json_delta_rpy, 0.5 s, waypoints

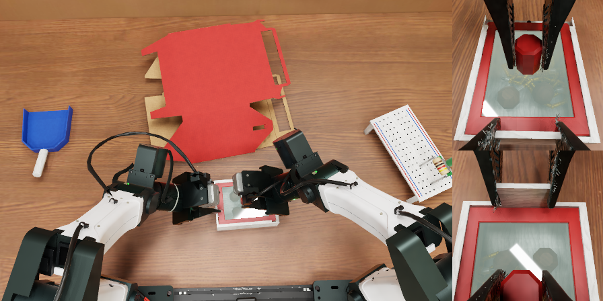R 211 -14 64, -5 68 -73, 100 6 -1, 22. L 207 57 68, 1 -82 -58, -100 -3 2, 40. Camera 29 36 910, 33 -1 -94, -3 -100 0

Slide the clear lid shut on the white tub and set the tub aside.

{"right": {"position": {"x": -2.1, "y": -0.5, "z": -1.1}, "rotation": {"roll": 0.5, "pitch": 0.9, "yaw": -0.2}, "grip": 0.11}, "left": {"position": {"x": 1.5, "y": -0.2, "z": 3.5}, "rotation": {"roll": -0.6, "pitch": -0.5, "yaw": -0.3}, "grip": 0.65}}
